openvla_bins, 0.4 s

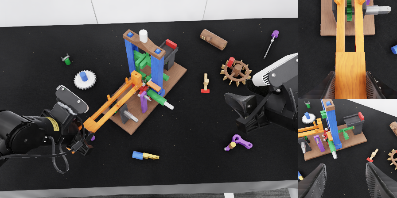R 174 -13 465, -43 -29 86, 84 -48 25, 48. L -161 78 610, 28 12 95, 78 55 -30, 36. Camera 704, -2 -47 -88

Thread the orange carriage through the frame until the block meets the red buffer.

128 128 128 128 128 128 121 133 123 131 128 130 127 0
